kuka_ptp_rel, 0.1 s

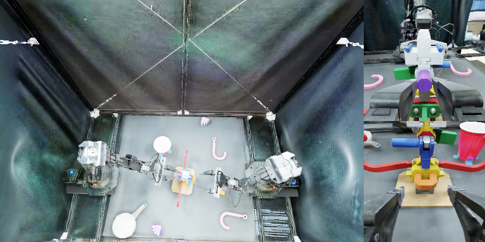R joints 18 7 68 30 -64 -8, -23 -96 98, 14 96 -25, 99 -15 1, 59. L joints 8 12 56 18 -68 -5, -3 20 143, -16 -99 -3, -99 16 -1, 19. Camera -219 16 1240, 44 -1 -90, 1 -100 1

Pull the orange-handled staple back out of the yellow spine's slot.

R: PTP_REL {A1 -0.52, A2 2.09, A3 -0.98, A4 -0.90, A5 -1.47, A6 0.74}
R: GRIP(60.1)
L: GRIP(8.7)
